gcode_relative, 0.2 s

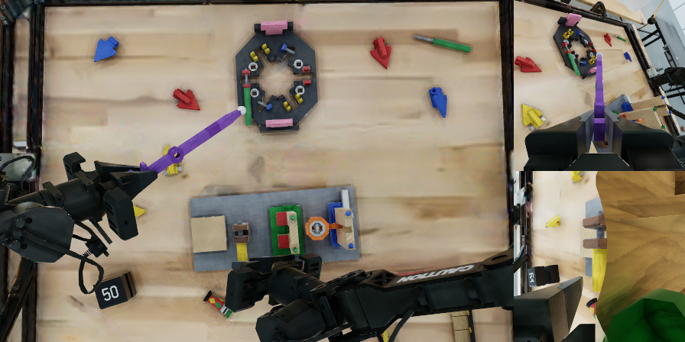R -109 40 73, 23 69 -69, 6 -71 -70, 34. L 35 175 189, 35 -76 -55, -38 -65 66, 10. Camera 3 -4 870, 5 3 -100, 0 -100 -3

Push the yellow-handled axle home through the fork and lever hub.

T1 G91 G1 X0.0 Y0.4 Z-0.1 A0.3 B0.0 C0.2 S0.0
T2 G91 G1 X0.0 Y0.0 Z0.0 A0.0 B0.0 C0.0 S0.0
